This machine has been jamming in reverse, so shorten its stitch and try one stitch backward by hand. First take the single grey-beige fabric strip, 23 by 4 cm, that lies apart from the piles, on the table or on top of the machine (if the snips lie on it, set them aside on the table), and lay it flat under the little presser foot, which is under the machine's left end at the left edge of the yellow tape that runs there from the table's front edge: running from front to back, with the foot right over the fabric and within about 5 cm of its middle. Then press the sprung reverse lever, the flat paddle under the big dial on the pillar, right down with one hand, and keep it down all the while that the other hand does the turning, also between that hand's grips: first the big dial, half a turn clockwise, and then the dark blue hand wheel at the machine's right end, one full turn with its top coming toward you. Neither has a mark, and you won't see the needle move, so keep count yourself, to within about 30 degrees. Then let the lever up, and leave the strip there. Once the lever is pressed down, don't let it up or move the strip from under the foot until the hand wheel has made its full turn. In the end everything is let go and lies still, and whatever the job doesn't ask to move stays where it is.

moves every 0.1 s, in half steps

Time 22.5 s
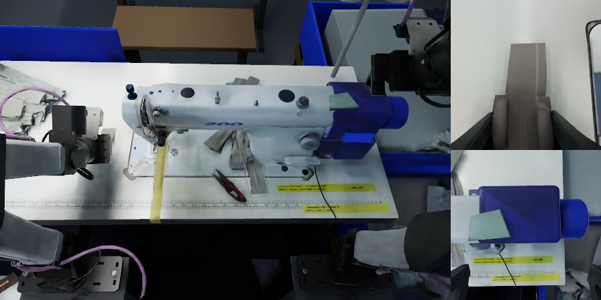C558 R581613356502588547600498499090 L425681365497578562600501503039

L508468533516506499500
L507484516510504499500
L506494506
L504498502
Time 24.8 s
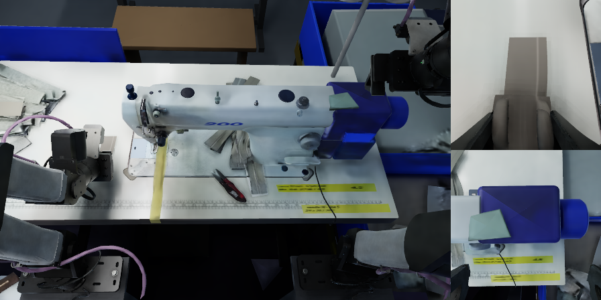C558 R581613356502588547600498499090 L426687357499573568600500501039

L501514492496500500519
L501514492496500500519
L501514492494500500511
L501514492
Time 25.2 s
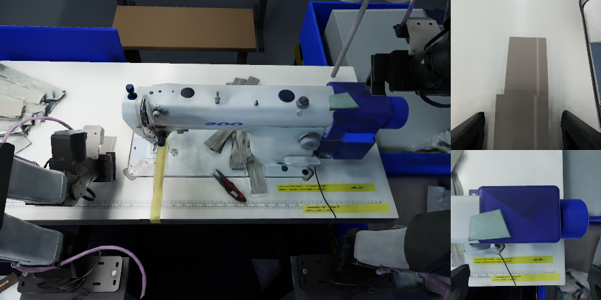C558 R581613356502588547600498499090 L426687357499573569600500501058

L500512494
L500512494
L501510488492500499500
L501506484488500501500
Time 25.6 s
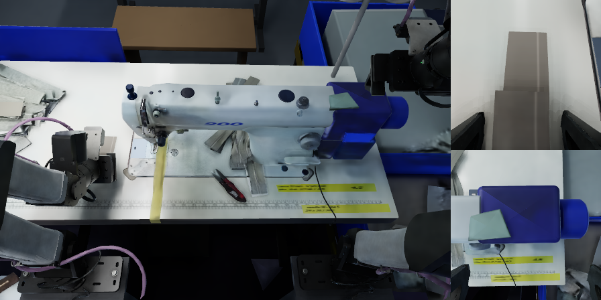C558 R581613356502588547600498499090 L426688356499574567600500501058

L499484508494500500500
L500458538504500500500
L501460552
L499470550
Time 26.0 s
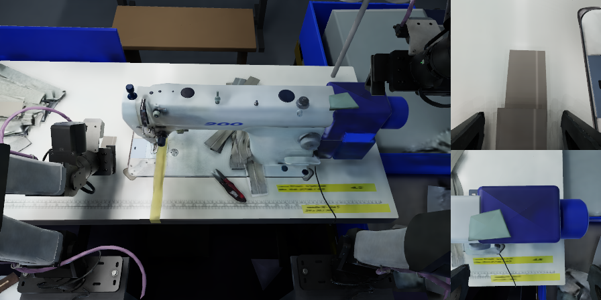C558 R581613356502588547600498499090 L426684360499573568600500501058

L500488534
L498500524
L499498522
L499494520
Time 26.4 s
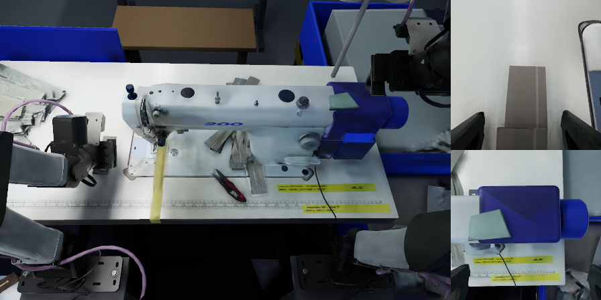C558 R581613356502588547600498499090 L426684364499574567600500501058

L499492522
L499494522
L498494524
L499494518
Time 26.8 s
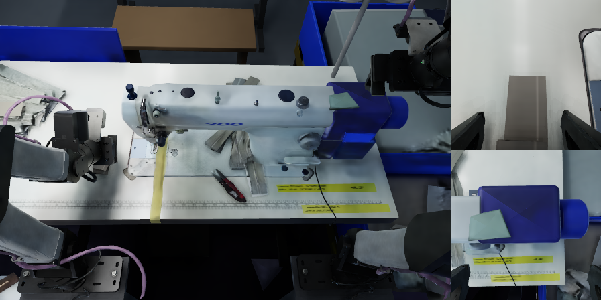C558 R581613356502588547600498499090 L426683366499574567600500501058

L499494512
L499496508
L498496506
L498496506
L500496506
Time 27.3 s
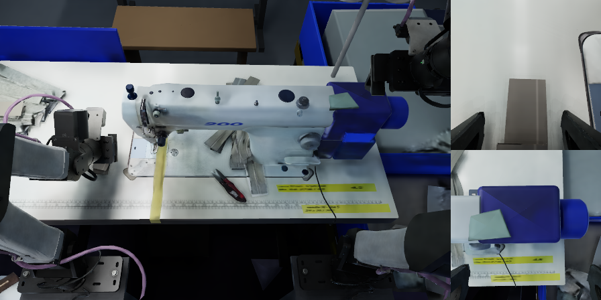C558 R581613356502588547600498499090 L426683367499574567600500501058

L500496506
L500498506
hold
hold
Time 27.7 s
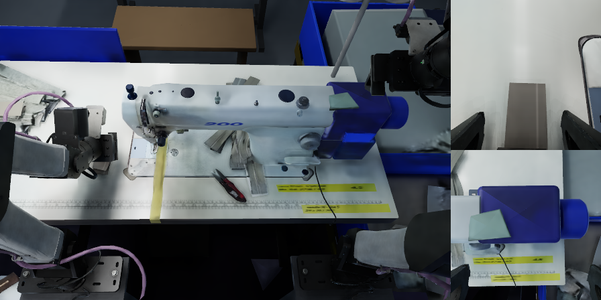C558 R581613356502588547600498499090 L426683368499574567600500501058

hold
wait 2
L501500510502502500500
L503502518506504500500
L503510518506504500500
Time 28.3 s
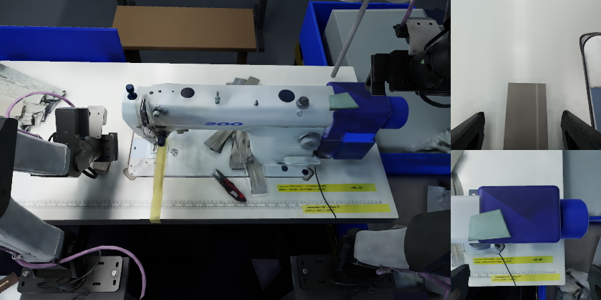C558 R581613356502588547600498499090 L426684368500575566600501500058

L501512516506504500500
L501510516506502498500
L501506514506502498500
L501504514506502498500
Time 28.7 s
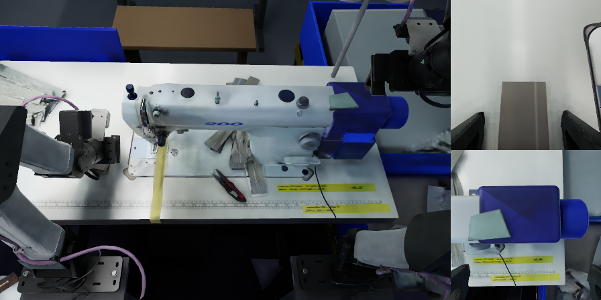C558 R581613356502588547600498499090 L427688368501576565600500498058

L499502510506500500500
L499504508
L498506504
L498506500502500500495
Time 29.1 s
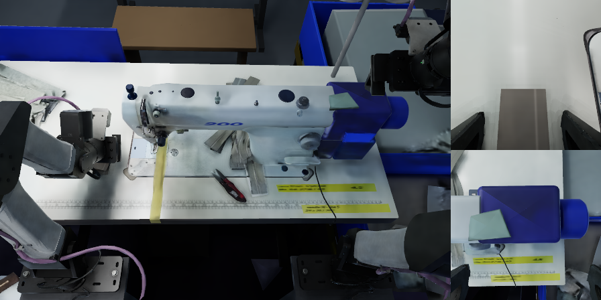C558 R581613356502588547600498499090 L427688370501574567600501498057

L498504496500500500495
L498506494498500500492
L498506494498500500492
L498506494498500498492
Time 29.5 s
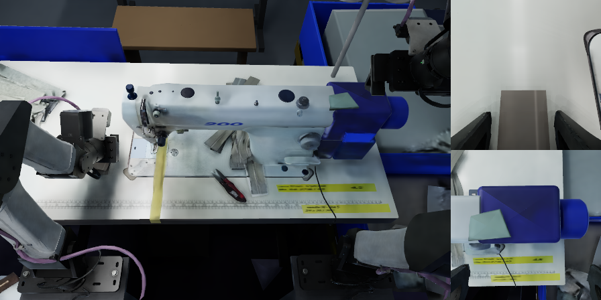C558 R581613356502588547600498499090 L427688370501574567600501498046

L498506494498500498492
L500506494498500498492
L502506494498500498492
L502506494498500500492
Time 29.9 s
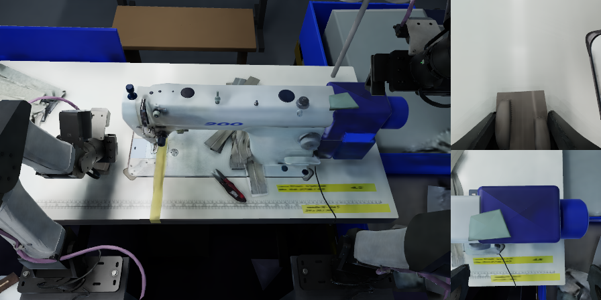C558 R581613356502588547600498499090 L426688370501574567600501498036

L503506492498500500492
L503504492498500500492
L501506492498500500495
L500504494498500500506
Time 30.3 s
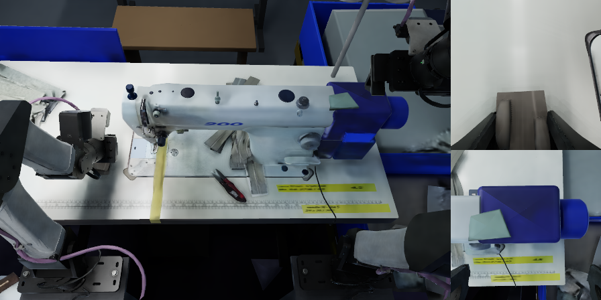C558 R581613356502588547600498499090 L426688370501573568600501498036

L500504494
L500506494
L500506494
L500504494
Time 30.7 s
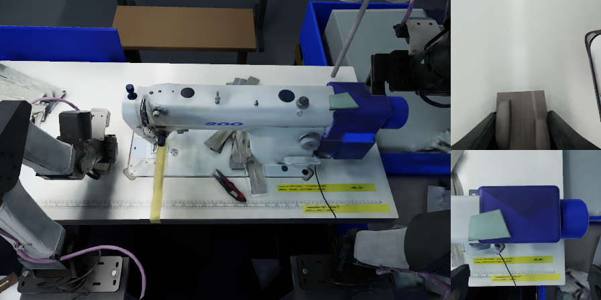C558 R581613356502588547600498499090 L426688370501573568600501498036

L500504494
L498504494
L498504494
L500504494
L500504494
L500504496
L500504496
L500504496
L500504496
L498504496
hold
L501500490494500500500
L501498480488500499500
L501472478486500499500
L499446484490500499500
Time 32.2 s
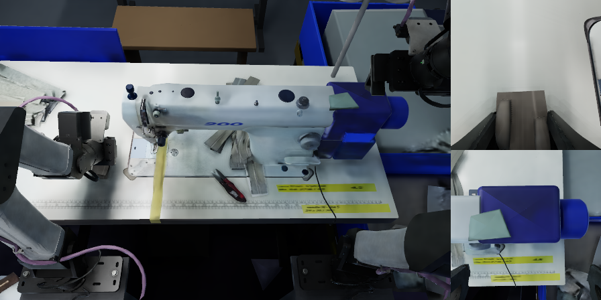C558 R581613356502588547600498499090 L426688366501578563600500498036

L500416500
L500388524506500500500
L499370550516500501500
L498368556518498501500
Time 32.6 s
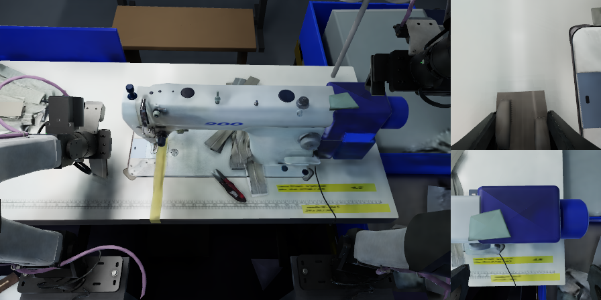C558 R581613356502588547600498499090 L427676365502581559600500497036

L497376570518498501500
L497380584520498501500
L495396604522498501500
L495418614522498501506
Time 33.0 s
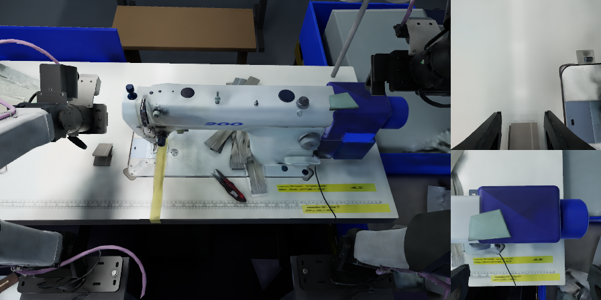C558 R581613356502588547600498499090 L427664374502579561600500497031

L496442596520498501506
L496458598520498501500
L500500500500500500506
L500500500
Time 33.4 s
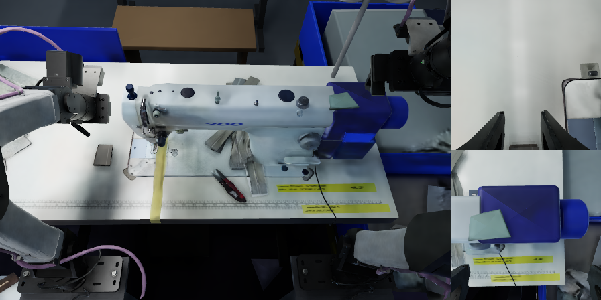C558 R581613356502588547600498499090 L427667378502583556600500497026

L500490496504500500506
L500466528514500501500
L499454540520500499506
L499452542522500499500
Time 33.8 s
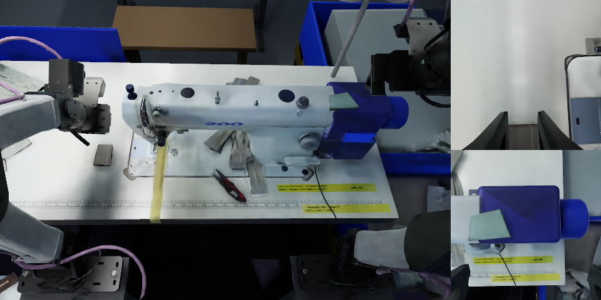C558 R581613356502588547600498499090 L427670374502586551600500497022

L499452544524500500507
L499452546524500502500
L499452546524500502500
L497456542522500501500
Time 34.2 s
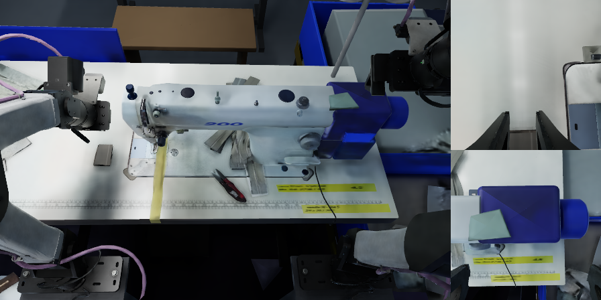C558 R581613356502588547600498499090 L427669375502585553600499497020

L498466530516498501500
L497480516510498501500
L498492506
hold
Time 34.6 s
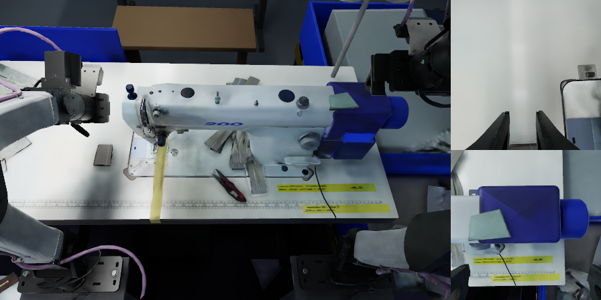C558 R581613356502588547600498499090 L427664380502580560600500497020

hold
L500502496
L500502496
L498502498506498500514
L496502498514498501505
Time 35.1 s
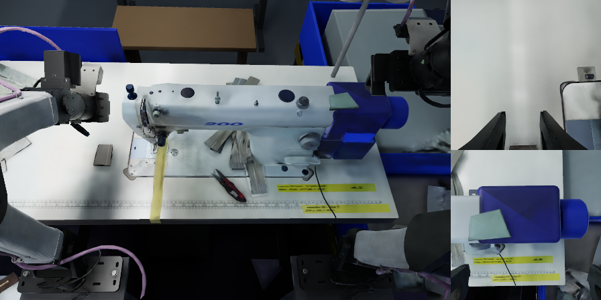C558 R581613356502588547600498499090 L427663380502579562600500497027

L495518478522496499516
L495536456524496500513
L495544448522496499526
L497534460520496501517
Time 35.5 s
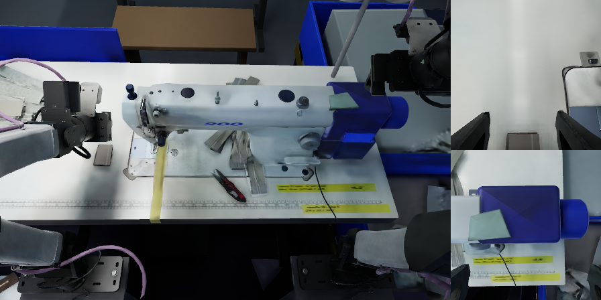C558 R581613356502588547600498499090 L427670372501573568600500498054

L497520478518496501508
L497514484516496501500
L497512488512496499500
L499514484508498499506
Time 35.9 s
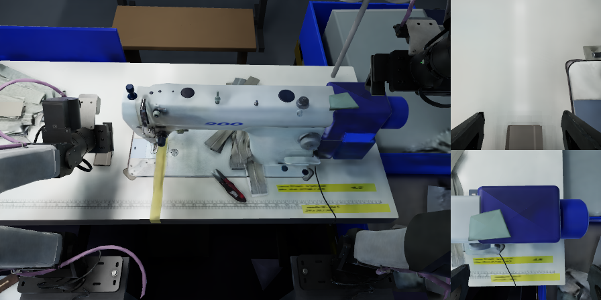C558 R581613356502588547600498499090 L426672369500568573600500500059

L499514486504498500506
L499518482
L499520482
L499524478
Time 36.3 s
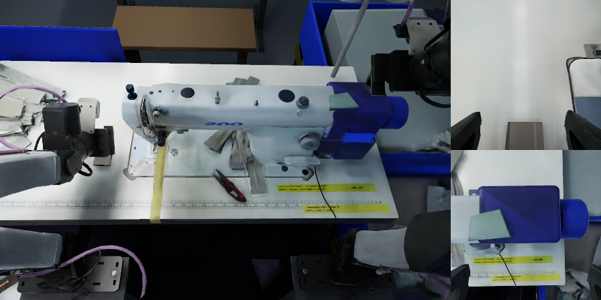C558 R581613356502588547600498499090 L426673367500567574600500500063

L499524478
L501520482
L501514488
L501510492
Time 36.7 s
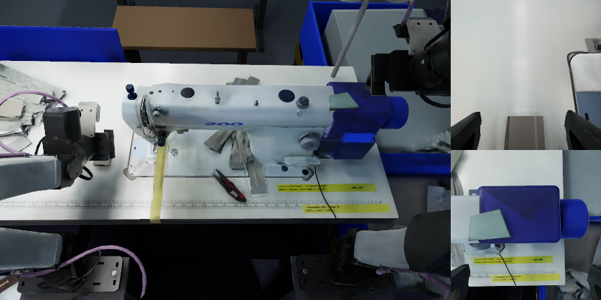C558 R581613356502588547600498499090 L426674366500567574600501500063

L501512490
L501512490
L501512490
L501512490
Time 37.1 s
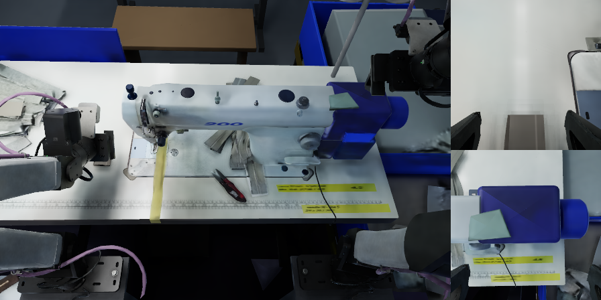C558 R581613356502588547600498499090 L426675365499567574600501500063

L500508494
L502506496
hold
hold
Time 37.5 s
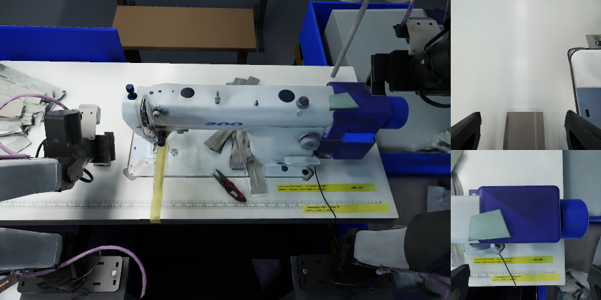C558 R581613356502588547600498499090 L426675365499567574600501500063

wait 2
L500510500494500500500
L500520500490500499500
L500532506486500499495
L499534512486500499495
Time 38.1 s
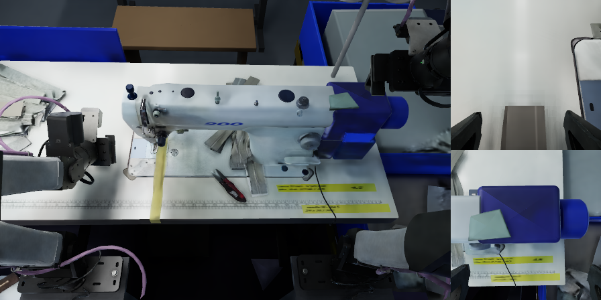C558 R581613356502588547600498499090 L426680364499571570600500500061

L499526520490500499495
L499510522
L499504520500500498500
L499504518
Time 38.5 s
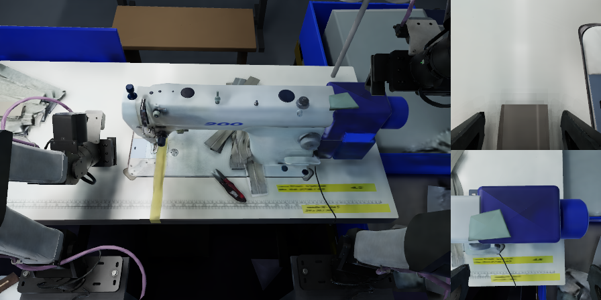C558 R581613356502588547600498499090 L426683364499574567600501500057

L499506516500500498500
L499506514
L499506512
L499508510500500500500
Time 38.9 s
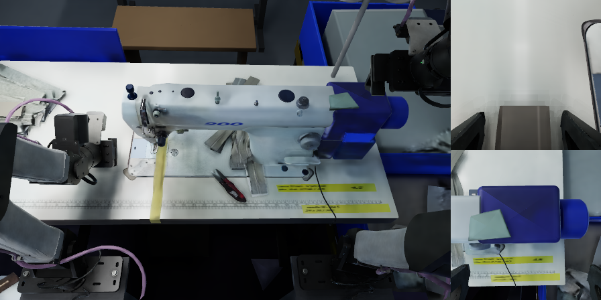C558 R581613356502588547600498499090 L426685365499575566600500500057

L499506508
L500504506
L500500506
L500500506
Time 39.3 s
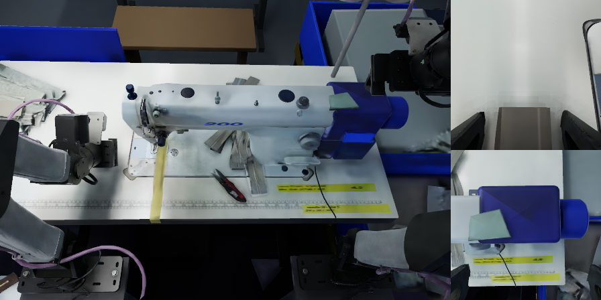C558 R581613356502588547600498499090 L426686365499575566600500500057

L500502506
L500502506
L500500506
L499496508
L500496506
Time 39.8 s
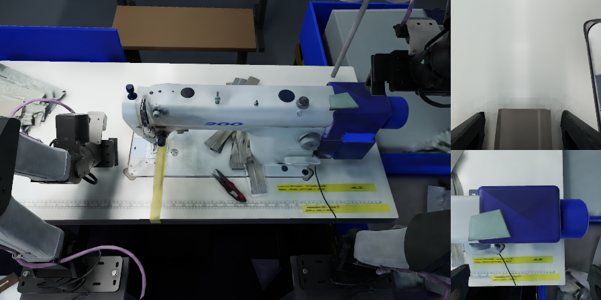C558 R581613356502588547600498499090 L426686366499575566600500500057

hold
hold
hold
L500500498498500500495
L500498498498500500495
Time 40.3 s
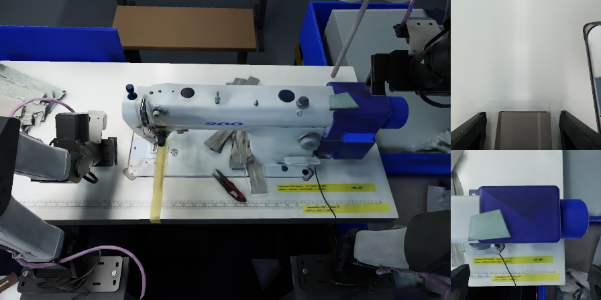C558 R581613356502588547600498499090 L426686366499575566600500500054

hold
hold
L498498498498500500495
L500498498500500500495
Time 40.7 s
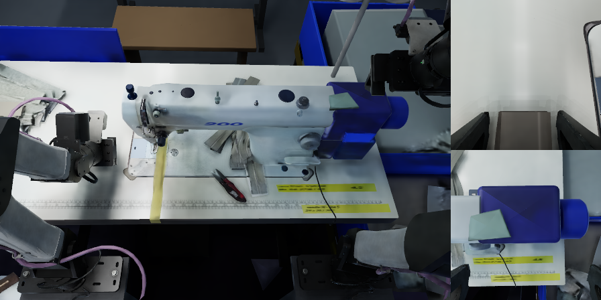C558 R581613356502588547600498499090 L426686366499575566600500500049

L500496498500500500492
L500496500500500500492
L498496500500500500492
L500496502502500500492
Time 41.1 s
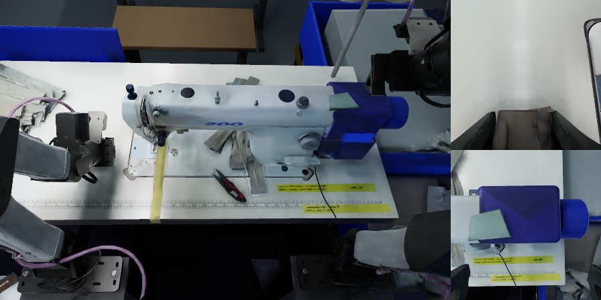C558 R581613356502588547600498499090 L426686365499576565600500500040

L500496502502500500492
L500496502502500500495
L500496502502500500495
L500498502502500500506
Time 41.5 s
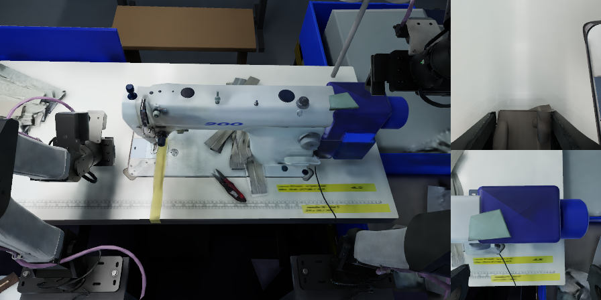C558 R581613356502588547600498499090 L426686366499575566600500500040

hold
hold
hold
L500500500500500500514
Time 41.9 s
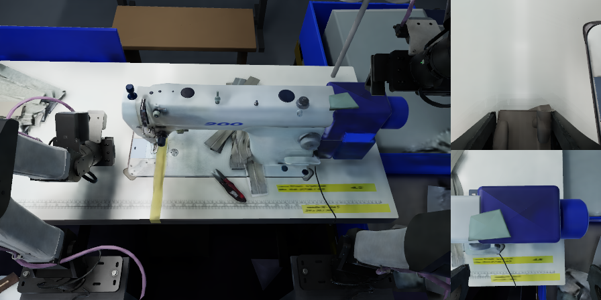C558 R581613356502588547600498499090 L426686366499575566600500500042

L500500500500500500508
hold
hold
hold
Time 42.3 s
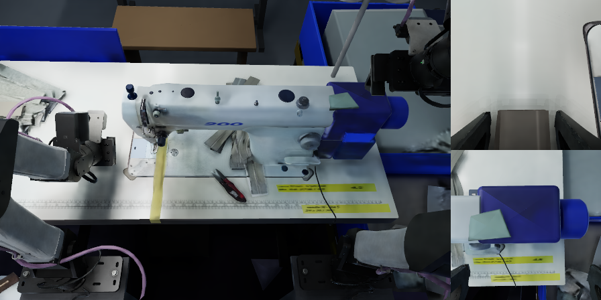C558 R581613356502588547600498499090 L426686366499575566600500500048

hold
hold
L502498500
L502496500
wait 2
L500500500500500500495
L500500498500500500495
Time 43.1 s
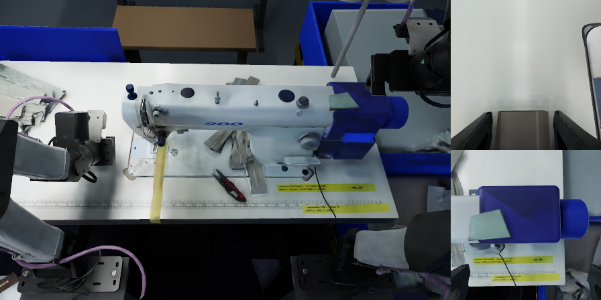C558 R581613356502588547600498499090 L426685366499575566600500500045

L502500498500500500492
L502500500500500500492
L500502498500500500492
L500502498498500500492
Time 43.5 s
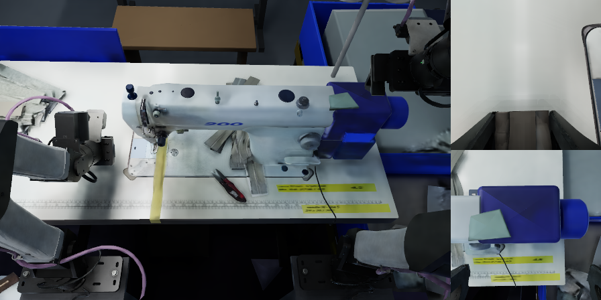C558 R581613356502588547600498499090 L426685366499575566600500501039

L500502498498500500495
L500502498498500500495
L500504498498500500506
L500504496
L500504496
L500504498
L500504498
L500504498
L500504498
L500504498
L500504498
L500504498
L500504498
L500504498
L500504496
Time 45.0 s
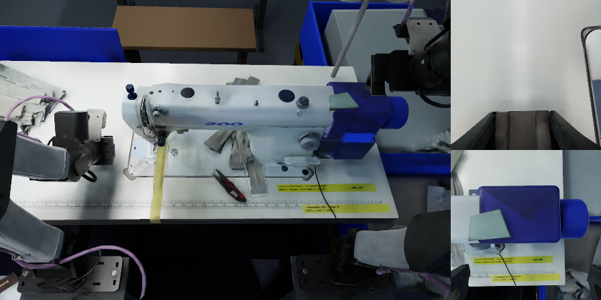C558 R581613356502588547600498499090 L426685366499575567600500501038

L500504498498500500514
L500504498498500500513
L500502498500500500508
L502494504
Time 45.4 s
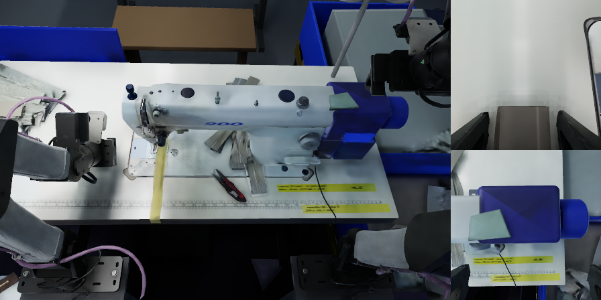C558 R581613356502588547600498499090 L426686365499576565600500501051

L502492506
L502494506
L500496506
L498500506
L498502504
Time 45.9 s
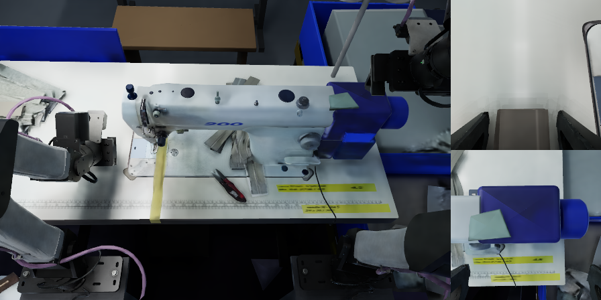C558 R581613356502588547600498499090 L426686366499576565600500500051

L498504502
L498502500502500500495
L498502500500500500495
L498504498500500500492
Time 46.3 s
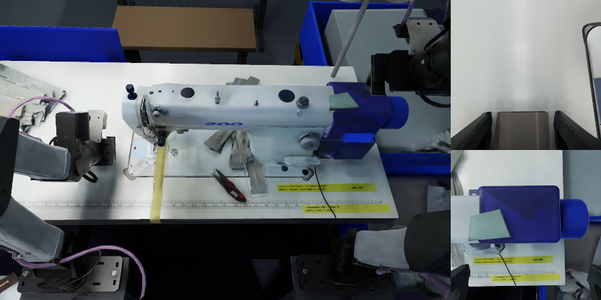C558 R581613356502588547600498499090 L426686366499575566600500500045

L498504498500500500492
L498504498500500500492
L498502498500500500492
L498502496500500500492
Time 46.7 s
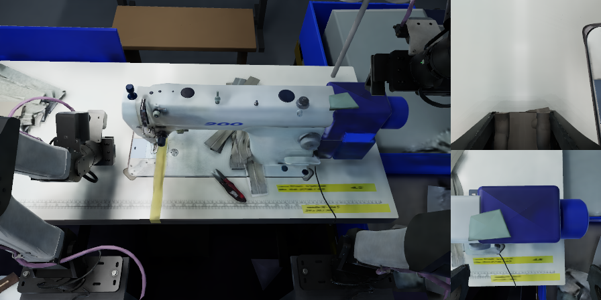C558 R581613356502588547600498499090 L426686366499575566600500500039

L500504496500500500495
L500504496498500500495
L500504496498500500506
L498504496
